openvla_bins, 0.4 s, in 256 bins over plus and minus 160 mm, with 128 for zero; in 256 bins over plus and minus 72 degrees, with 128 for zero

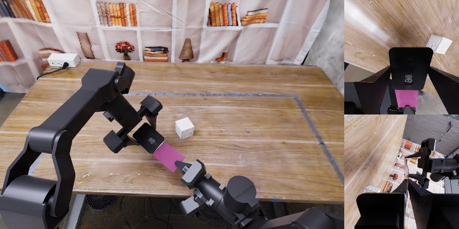R 19 140 572, -72 -47 52, -27 -50 -82, 0. L -83 65 637, 37 57 74, 69 -70 20, 60. Camera 644, 0 -68 -73

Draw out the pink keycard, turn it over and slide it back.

122 128 130 129 129 131 0 125 127 129 128 127 127 59
